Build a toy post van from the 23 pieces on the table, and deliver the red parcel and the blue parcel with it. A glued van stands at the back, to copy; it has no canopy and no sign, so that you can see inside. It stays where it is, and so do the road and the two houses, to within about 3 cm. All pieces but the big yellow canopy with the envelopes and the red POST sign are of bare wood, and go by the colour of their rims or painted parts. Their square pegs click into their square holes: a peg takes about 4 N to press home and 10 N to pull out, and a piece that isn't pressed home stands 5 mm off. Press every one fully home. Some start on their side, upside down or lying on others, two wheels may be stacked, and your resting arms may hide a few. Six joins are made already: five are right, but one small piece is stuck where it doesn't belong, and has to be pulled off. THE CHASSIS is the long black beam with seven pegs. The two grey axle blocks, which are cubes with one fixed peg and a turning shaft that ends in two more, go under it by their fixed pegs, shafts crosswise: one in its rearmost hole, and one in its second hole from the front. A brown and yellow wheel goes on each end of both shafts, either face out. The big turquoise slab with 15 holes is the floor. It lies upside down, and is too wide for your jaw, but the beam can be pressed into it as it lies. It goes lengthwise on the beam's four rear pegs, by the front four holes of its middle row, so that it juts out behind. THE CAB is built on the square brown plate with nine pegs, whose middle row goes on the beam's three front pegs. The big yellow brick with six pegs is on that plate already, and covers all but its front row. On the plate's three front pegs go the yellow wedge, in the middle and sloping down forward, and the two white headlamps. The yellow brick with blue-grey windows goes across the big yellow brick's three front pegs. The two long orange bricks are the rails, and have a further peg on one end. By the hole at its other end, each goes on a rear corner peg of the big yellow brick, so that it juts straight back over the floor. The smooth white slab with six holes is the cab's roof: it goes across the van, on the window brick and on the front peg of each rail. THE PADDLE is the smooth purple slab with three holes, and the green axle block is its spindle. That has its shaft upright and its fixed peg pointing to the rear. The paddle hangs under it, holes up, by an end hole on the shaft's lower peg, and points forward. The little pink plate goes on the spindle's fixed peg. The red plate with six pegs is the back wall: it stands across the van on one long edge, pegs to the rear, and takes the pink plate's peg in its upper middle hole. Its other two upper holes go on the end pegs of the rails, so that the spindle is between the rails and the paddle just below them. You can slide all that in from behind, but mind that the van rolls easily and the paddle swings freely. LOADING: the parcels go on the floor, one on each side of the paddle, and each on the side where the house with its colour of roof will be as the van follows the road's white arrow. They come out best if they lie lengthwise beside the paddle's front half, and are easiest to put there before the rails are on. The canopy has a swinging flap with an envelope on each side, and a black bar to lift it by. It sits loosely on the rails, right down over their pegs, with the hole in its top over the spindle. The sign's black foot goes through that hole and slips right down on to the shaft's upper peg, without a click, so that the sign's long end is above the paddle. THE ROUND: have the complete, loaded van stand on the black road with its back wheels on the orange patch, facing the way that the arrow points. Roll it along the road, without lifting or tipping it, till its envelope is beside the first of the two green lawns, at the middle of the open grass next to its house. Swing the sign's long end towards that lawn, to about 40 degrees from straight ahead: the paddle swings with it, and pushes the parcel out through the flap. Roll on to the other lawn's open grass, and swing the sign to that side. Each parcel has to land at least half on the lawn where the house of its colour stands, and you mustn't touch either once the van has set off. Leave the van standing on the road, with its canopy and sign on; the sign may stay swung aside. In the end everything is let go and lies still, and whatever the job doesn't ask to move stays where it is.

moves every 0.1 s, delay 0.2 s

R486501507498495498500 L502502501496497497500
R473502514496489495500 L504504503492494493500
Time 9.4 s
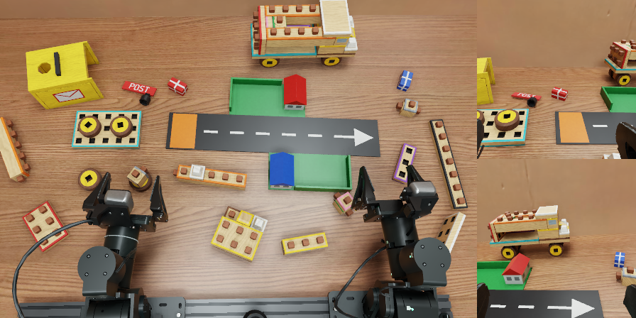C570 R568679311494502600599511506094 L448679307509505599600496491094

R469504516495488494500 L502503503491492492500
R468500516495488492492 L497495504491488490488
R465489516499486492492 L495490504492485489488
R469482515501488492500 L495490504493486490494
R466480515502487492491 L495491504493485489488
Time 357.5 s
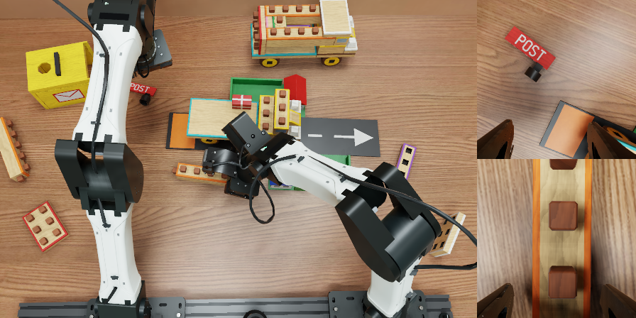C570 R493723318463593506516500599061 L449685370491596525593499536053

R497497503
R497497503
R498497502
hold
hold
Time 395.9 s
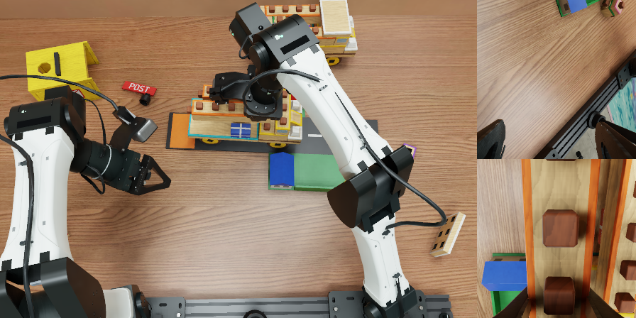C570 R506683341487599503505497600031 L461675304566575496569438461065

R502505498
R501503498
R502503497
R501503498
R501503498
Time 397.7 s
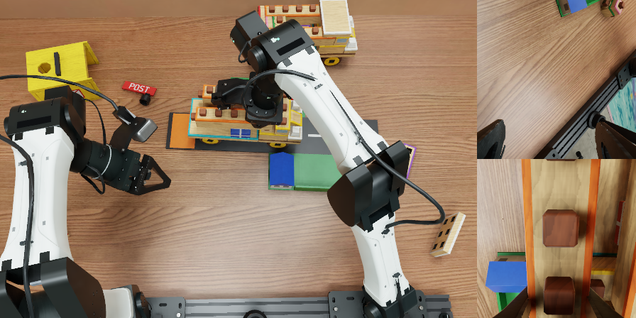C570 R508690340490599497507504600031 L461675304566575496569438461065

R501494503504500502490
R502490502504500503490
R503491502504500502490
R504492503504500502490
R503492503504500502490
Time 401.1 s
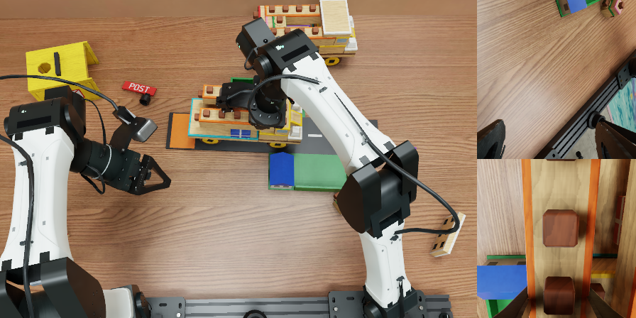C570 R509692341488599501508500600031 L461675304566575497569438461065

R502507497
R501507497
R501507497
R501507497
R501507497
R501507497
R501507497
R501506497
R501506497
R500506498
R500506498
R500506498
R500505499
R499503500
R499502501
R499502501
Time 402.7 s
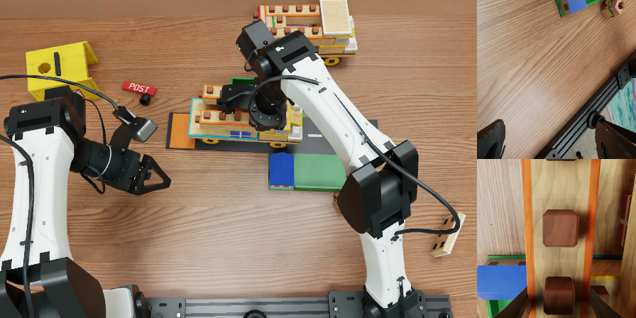C570 R509693340488599500507501600031 L461675304566575497569438461065

R499502501
R499502501
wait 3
R501510498499500499490
R503520497497500498490
R506528493494500496490
R507532491492500495490
R507530491492500495490
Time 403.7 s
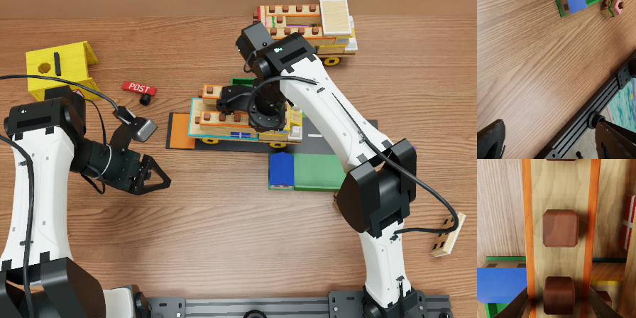C570 R509695340488599500507501600031 L461675304566575497569438461065

R507530491492500495490
R505522493495500496490
R504514495497500497490
R503506497499500499490
R502499499501501500490
R502499498
R502500498
R502500498
R502500498
R502500498
R502500498
R502500498
R502500499
R502500499
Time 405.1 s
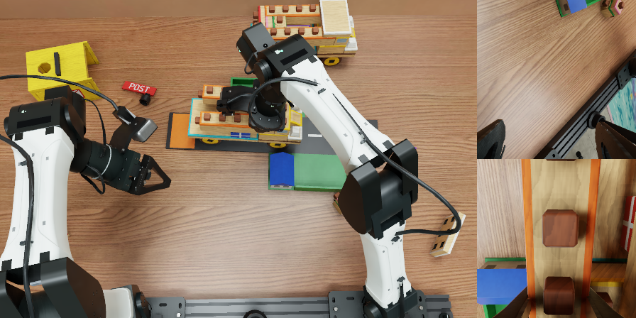C570 R509695340488599501507500600031 L461675304566575497569438461065

hold
hold
R501500499500500499526
R501500499500500500526
R500498501501500500517
R500496504
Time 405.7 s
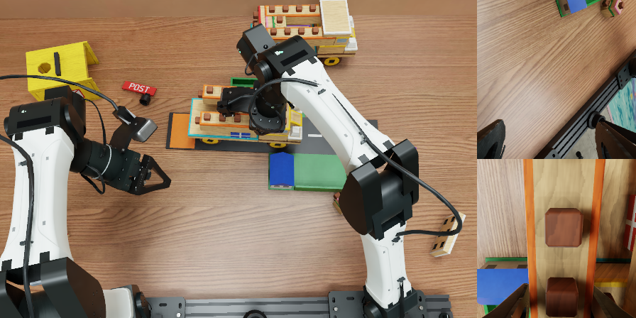C570 R509696339488599498507503600055 L461675304566575497569438461065

R500495504
R500495504
R500493505
R500490506
R500485506
R499482506
R499477504
R500472503
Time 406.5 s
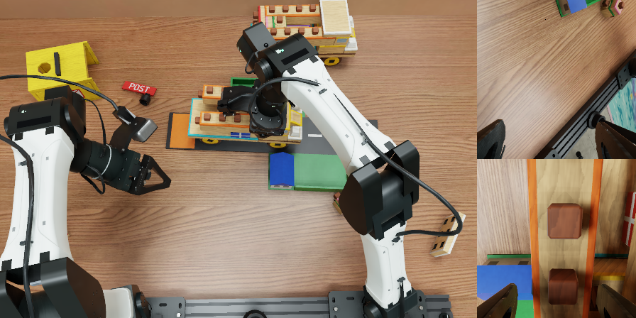C570 R510693340489599501507500600056 L461675304566575497569438461065

R506469494502507503500
R512470485503515504500
R523468472503521504500
R527457469507525505500
R529460469508525505495
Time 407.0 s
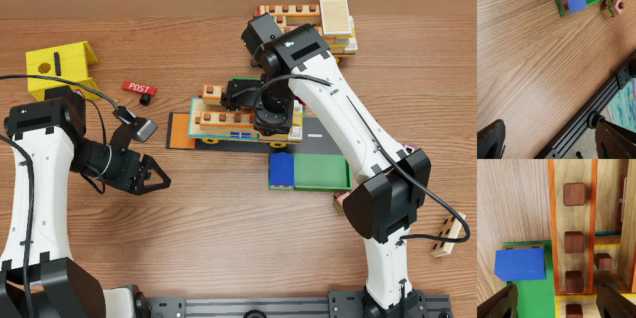C570 R515681333489599504520499598056 L461675304566575497569438461065

R529469472506524505495
R525481477503520504500
R525487478502519503500
R527488476503519503500
R527487477503518503500
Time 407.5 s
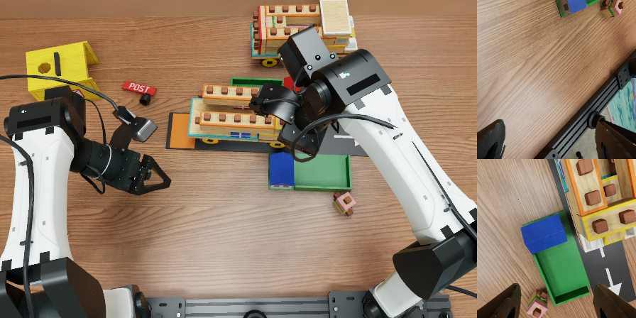C570 R526670321488598514545493589051 L461675304566575497569438461065

R529486477505519504494
R530489475504519504494
R529492476503518503500
R530494476504518503500
R532497475503518503500
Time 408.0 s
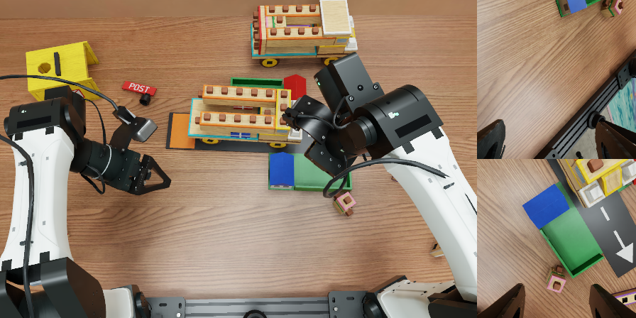C570 R537665312488597522563490577046 L461675304566575497569438461065

R532498476503517503500
R532499477503517503500
R533503475502517503500
R532504475502517502500
R532506475502516502500
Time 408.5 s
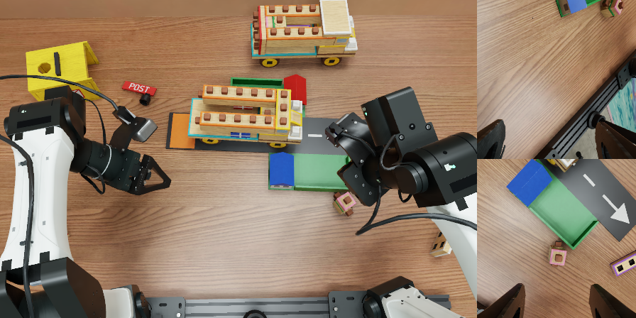C570 R551664302491595530580488559046 L461675304566575497569438461065

R533508476502517502500
R532509477501516502500
R532512478501515502500
R532514478501515503500
R528515479501512503500
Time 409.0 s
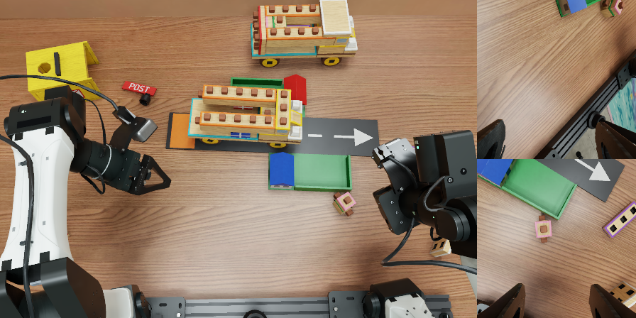C570 R566666292498593537592488536046 L461675304566575497569438461065

R526516481501510503500
R525519483501509504500
R522519485502507504500
R521520488503505504500
R521521490505505503500
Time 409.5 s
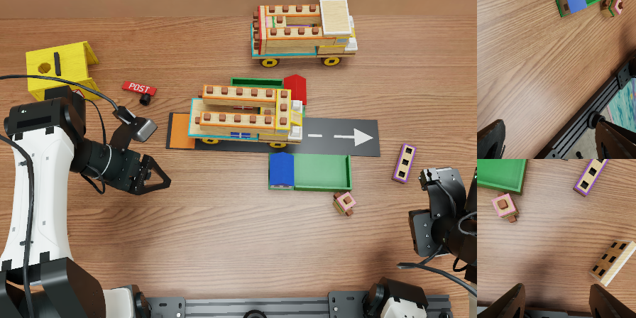C570 R581673282508592538599489507046 L461675304566575497569438461065

R519521492505504503500
R517523494505504503500
R519525496506505503500
R517525498506505503500
R516527499506506503500
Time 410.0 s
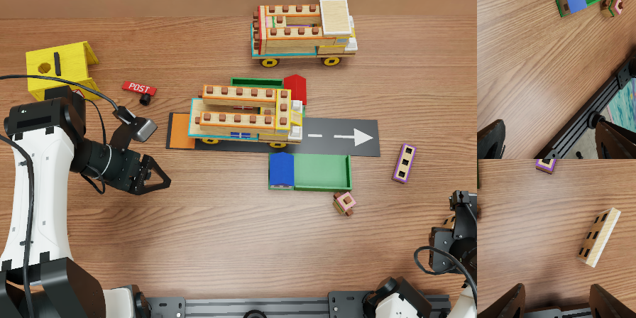C570 R593683276514591539599491486046 L461675304566575497569438461065

R516530501507507503500
R514530502507508503500
R512533504506509504500
R511534506506510504500
R509535505506512506500
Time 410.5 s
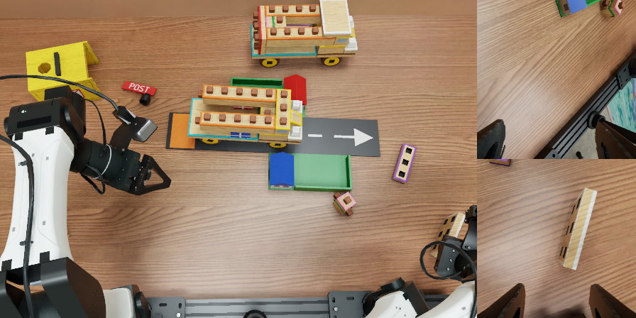C570 R602696274521588542595491470046 L461675304566575497569438461065

R503525504505510506500
R501521505505509506500
R502519506505508505500
R501520506504507505500
R500519505503506505500
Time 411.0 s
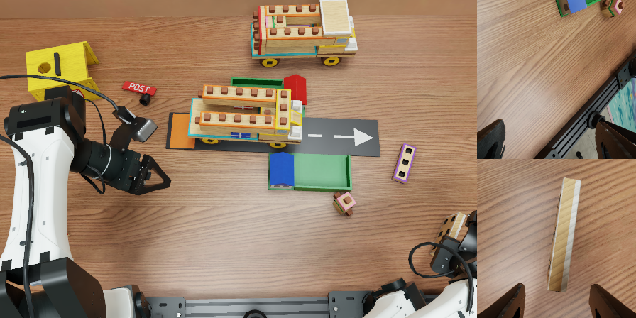C570 R607706276526586543590494457046 L461675304566575497569438461065

R499516505502505504500
R498514504502504504500
R498512504502503504500
R498512504501503503500
R498511504501502503500
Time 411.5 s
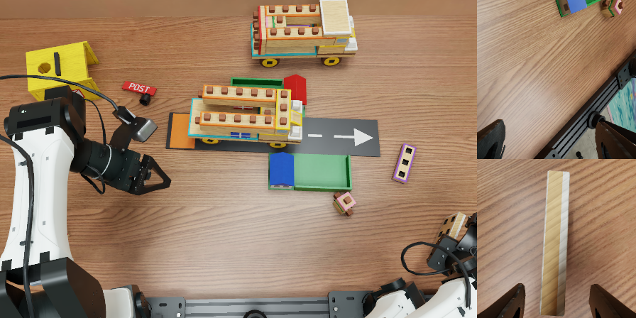C570 R608712276528586543586498449046 L461675304566575497569438461065

R498512504501502503500
R498508503501501503500
R496506503
R496504503
R496503503
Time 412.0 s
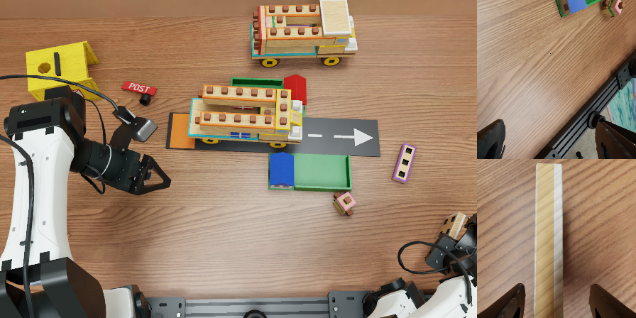C570 R609715277527587542584499446046 L461675304566575497569438461065

R496503503
R496503503
R497502503
R498501502
R498500502
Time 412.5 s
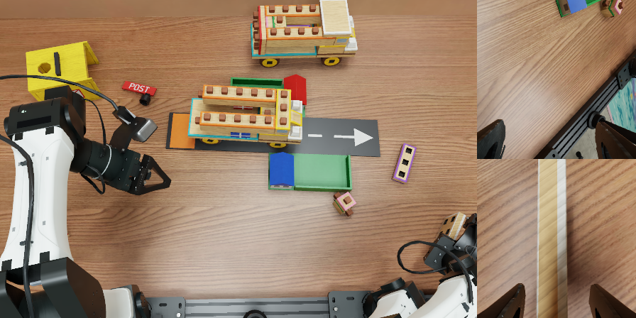C570 R608716277526587542584500446046 L461675304566575497569438461065

R498500502
R499500502
hold
hold
hold
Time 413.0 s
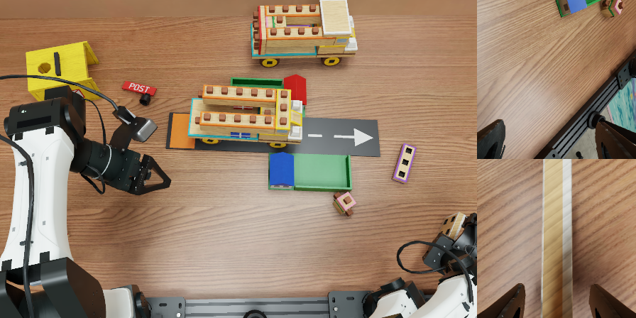C570 R608716277526587542585501447046 L461675304566575497569438461065

hold
hold
R500506502
R500512505501499500500
R499511503
R499511502
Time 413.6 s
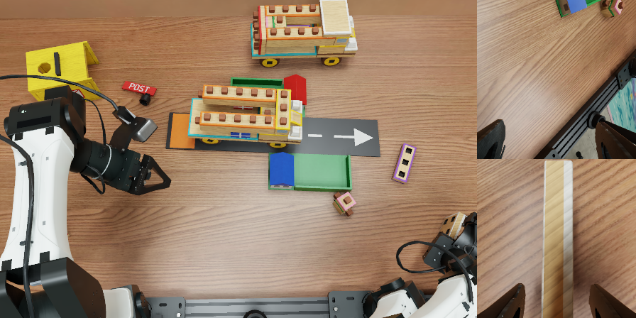C570 R608717279527586544585500448046 L461675304566575497569438461065

R502508504
R501509504
R501509503
R501506501
R502506501
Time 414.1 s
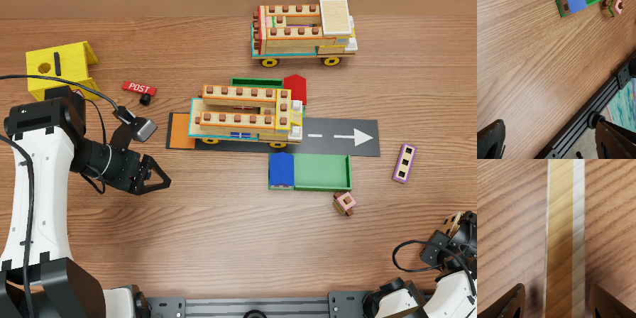C570 R609721280525586545586502449046 L461675304566575497569438461065

R503506502
R503507502
R502505500
R501503498
R501501497
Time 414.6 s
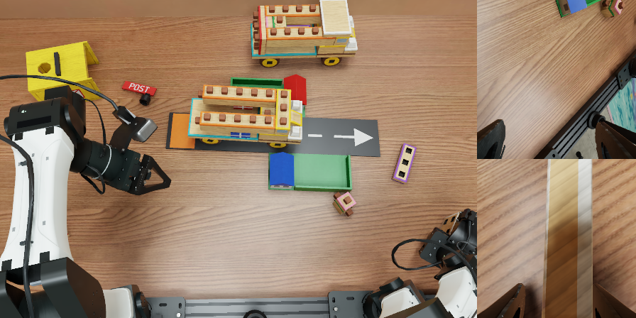C570 R609723282524586545586503449046 L461675304566575497569438461065

R501501497
R502501498
R502501498
R502501498
R501501498
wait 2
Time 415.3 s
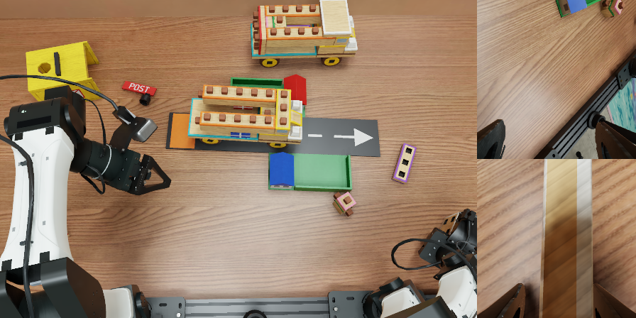C570 R610723282525586544585502448046 L461675304566575497569438461065

hold
hold
R500500500500500500460
R500500500500500500460
R500499500500500500483
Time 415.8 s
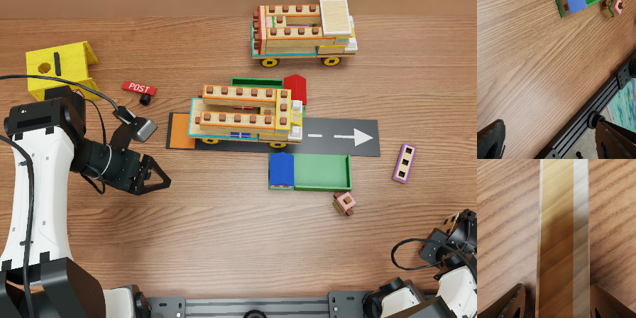C570 R610724281525586544585502448023 L461675304566575497569438461065

R500499500500500500492
R500499501500500500491
R500499501500500500491
hold
hold
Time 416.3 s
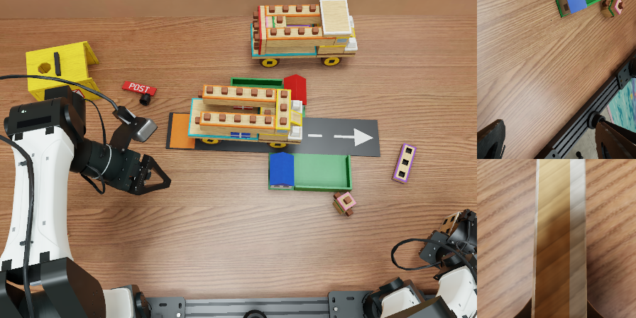C570 R610724281525586543585501447015 L461675304566575497569438461065

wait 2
R501494501 L514496497496499501500
R502488502 L528492493492497502500
R503485502 L530491493492496502500
R504484504503497498490 L533495494491493502528
R505482506505494496490 L536500495489491503528
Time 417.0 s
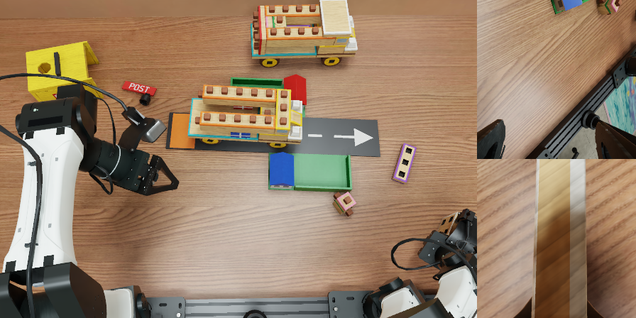C570 R608723281523588542585503448015 L467674302565576492569437464065

R505482507506493496490 L532503493488492502514
R501479508509487495490 L518503493489492501500
R496476509511483495490 L506502496493494501500
R491472511514478494490 L503501497496497501500
R489470514515475493490 L503501497
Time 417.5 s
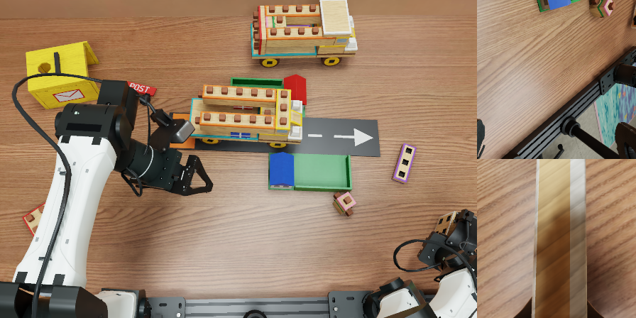C570 R605720281518586547589506455015 L477674301563577490573437475093

R486470515517473492490 L502501498
R484470515517472492490 L501501498
R481470515518472491490 L501501499
R481470516518472490490
R479471516519473490490
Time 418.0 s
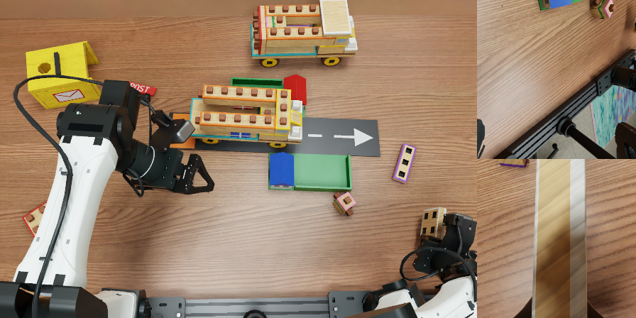C570 R596714283501579562598512483015 L477674301563577489574437477093

R478471515519473490490
R476472514519474490490
R475473514520475490490
R474474514520475490490
R470475514519474492490
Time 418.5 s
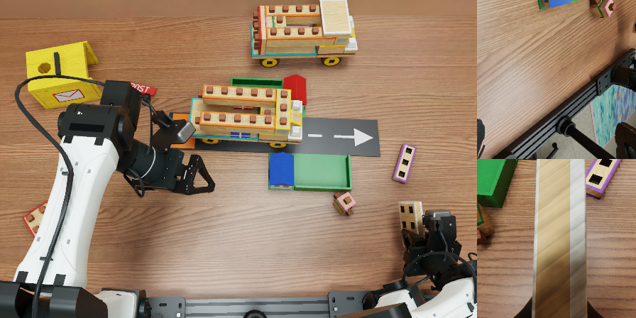C570 R583708286481567572598508519015 L477674300563577489574437477093

R467476514519475492490
R465477514519476493490
R463479513519477495490
R459483510517478499490
R456486508515479502490
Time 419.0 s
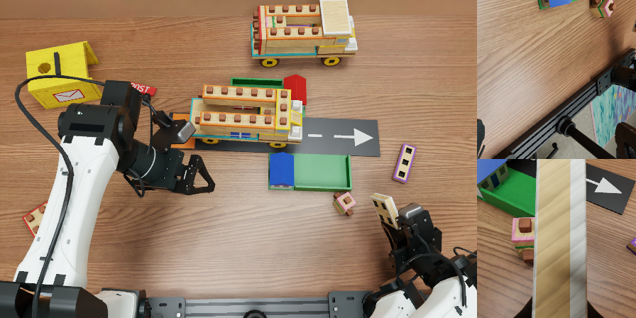C570 R570702290463557573587492549015 L477674300563577489574437477093

R455487508513480504490
R454488507510481506490
R453490504506482508490
R454493502503483508490
R457496502501484507490
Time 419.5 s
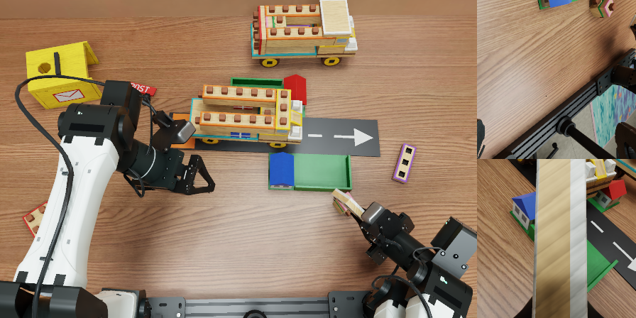C570 R552697295441544568562470573015 L477674300563577489574437477093

R459499503500485505490
R461501504500485503490
R461503504500485501490
R462503505501485499490
R477505503500491499490
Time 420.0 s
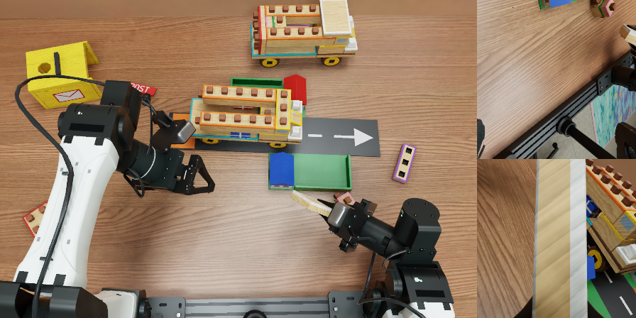C570 R532692297421534551538461584015 L477674300563577489574437477093

R477503504502491498490
R471496507507487499490
R462493507509482498490
R460491509510481498490
R459485511514480498490
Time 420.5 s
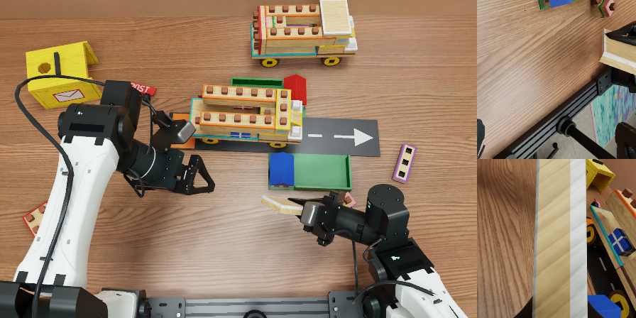C570 R519695297413536534519460590015 L477674300563577489574437477093

R459483511515479499490
R459484509516477499490
R459483507517476500490
R460483506517475501490
R461484505516475501490
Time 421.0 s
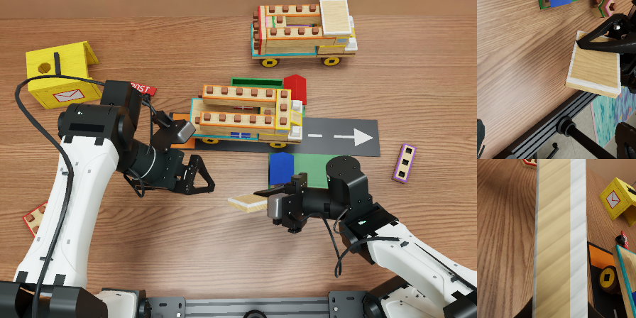C570 R502693301408536514493448585015 L477674300563577489574437477093

R474486503513481501490
R477486502513483502490
R478486502512483502490
R476487504512483503490
R483488503510487503490
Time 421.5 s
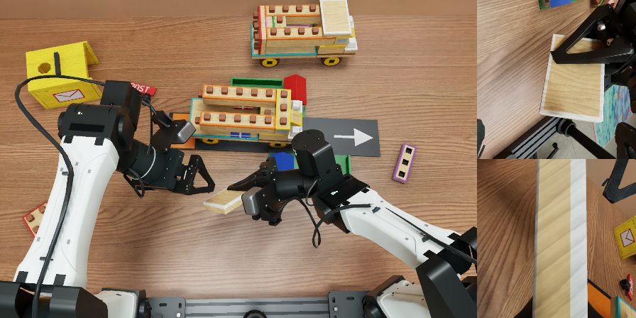C570 R491691302408539496472441575015 L477674300563577489574437477093

R486489502509488503490
R487490501507489503490
R486490503507490503490
R488490502507490503490
R489490502506491503490
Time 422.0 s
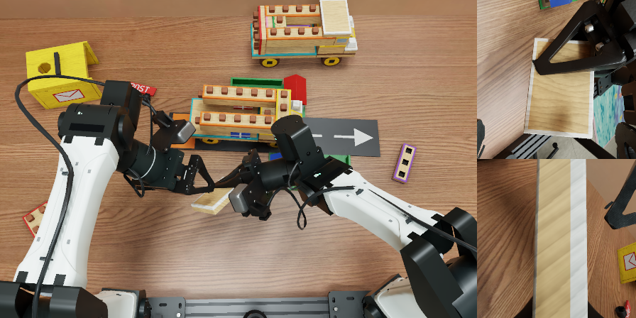C570 R485689303409540487462436566015 L477674300563577489574437476093

R489490503506491504490
R489491503506491503490
R491492502504493503490
R494492501504494504490
R496493501503496504490
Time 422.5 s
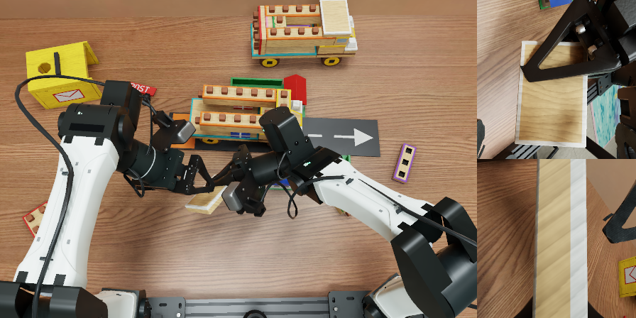C570 R482688303411541482457433560015 L477674300563577489574437476093

R497493501502496503490
R497494501501497503490
R497494502501497503490
R498495501501498503490
R498495501
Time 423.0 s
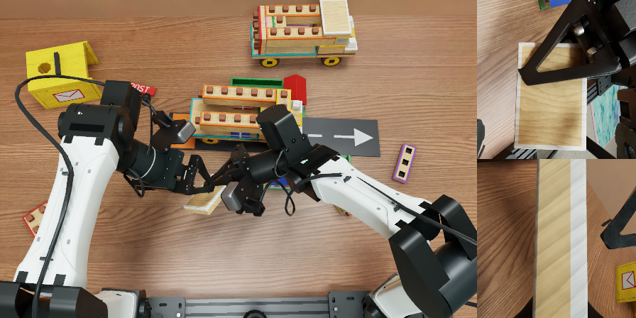C570 R481688303411540480456432558015 L477674300563577489574437476093

R499497501
R500498502
hold
hold
hold
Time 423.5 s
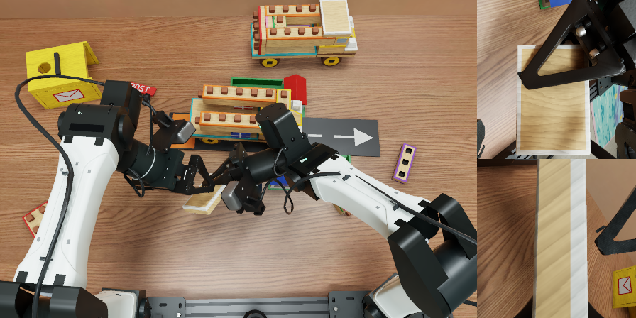C570 R481687303410539479457430557015 L477674300563577489574437476093

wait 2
L505506498500499500500
L509511496500498500500
L508509494
L507507495498497500500
L507507498
L507508498
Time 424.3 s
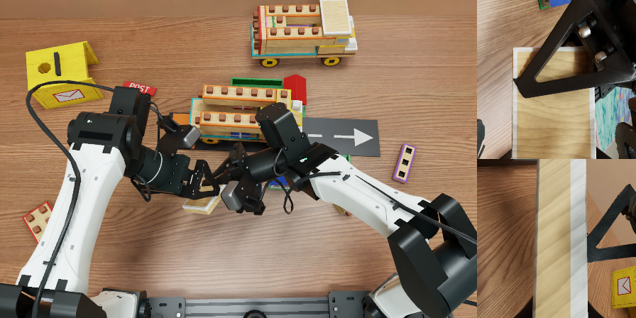C570 R481687303410538479457430557015 L480678300563577490574437476093

L506507498
L504504498
L504503499
L505504500
L506505500
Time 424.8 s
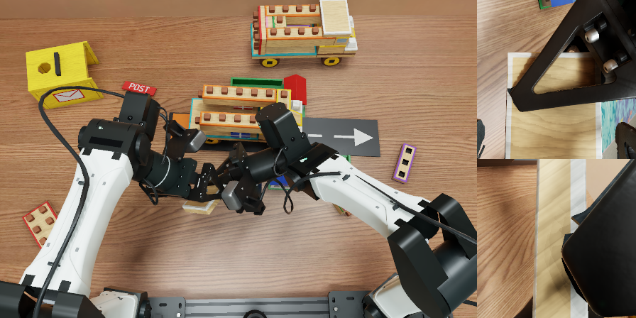C570 R481687303410538479457430557015 L482681299563577490574437477093

L504503500
hold
hold
hold
L500500500500500500460
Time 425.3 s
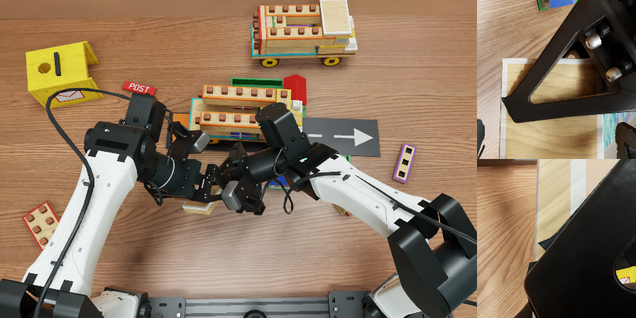C570 R481687303410538479457430557015 L484682299563577490574437478093

L500500500500500500460
L500500500500500500477
L500500500500500500487
L500500500500500500487
L500500500500500500487
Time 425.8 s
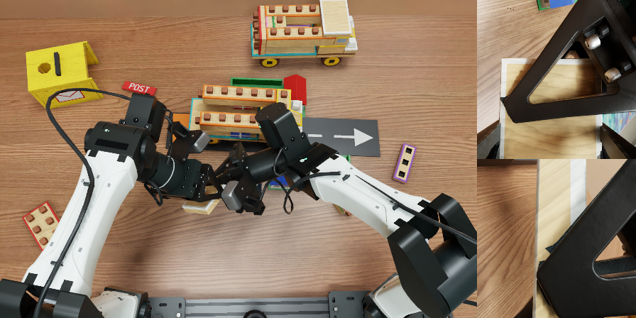C570 R480687303410539479457430557015 L484682299563577490574437478063

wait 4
R500500500500500500523
R500500500500500500523
R500500500500500500516
hold
hold
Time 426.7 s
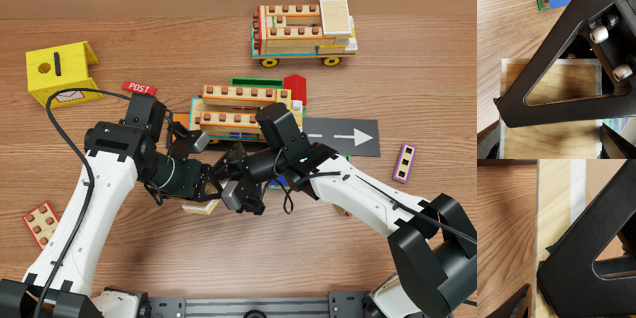C570 R480687303410539479457430557037 L484682299563577490574437478063

hold
R502499501
R504498501
R508496502
R513494503
R524487506
R533480507
R524478505505498504500
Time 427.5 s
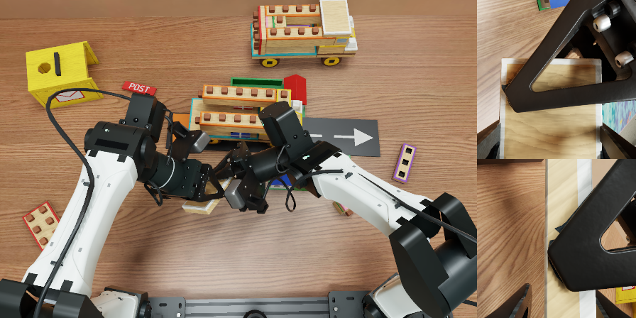C570 R484688304411541479455434560037 L484682299563577490574437478063

R525477508507503505500
R530481509506508504500
R536484509503512503500
R540491507500513502500
R541497508499513501500
